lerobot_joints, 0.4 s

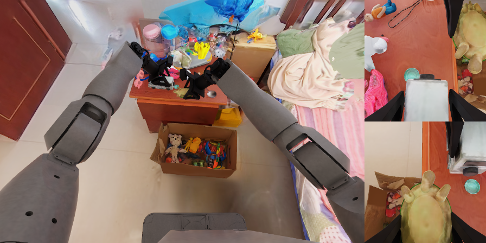R joints -39 -16 46 63 6 -21 62, 675 42 570, 6 64 -77, 100 -8 2, 51. L joints 50 19 -43 -38 -7 -5 78, 742 126 574, -6 -63 -77, -100 8 0, 51. Torso joints -520. Base. Camera 161 60 1244, 47 0 -88, 0 -100 0
{"right_j1.pos": -39.4, "right_j2.pos": -16.3, "right_j3.pos": 46.1, "right_j4.pos": 63.1, "right_j5.pos": 6.4, "right_j6.pos": -21.4, "right_j7.pos": 62.3, "right_grip.pos": 57, "left_j1.pos": 50.4, "left_j2.pos": 18.7, "left_j3.pos": -43.3, "left_j4.pos": -38.0, "left_j5.pos": -7.0, "left_j6.pos": -5.1, "left_j7.pos": 77.8, "left_grip.pos": 57, "t1.pos": -520.0, "forward.pos": 0.0, "left.pos": 0.0, "turn_left.pos": 0.0}

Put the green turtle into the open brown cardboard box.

{"right_j1.pos": -38.7, "right_j2.pos": -17.5, "right_j3.pos": 45.8, "right_j4.pos": 65.4, "right_j5.pos": 6.1, "right_j6.pos": -22.5, "right_j7.pos": 62.8, "right_grip.pos": 12, "left_j1.pos": 48.4, "left_j2.pos": 21.8, "left_j3.pos": -42.2, "left_j4.pos": -43.7, "left_j5.pos": -6.9, "left_j6.pos": -2.5, "left_j7.pos": 78.6, "left_grip.pos": 10, "t1.pos": -520.0, "forward.pos": -0.2, "left.pos": 0.1, "turn_left.pos": 0.0}
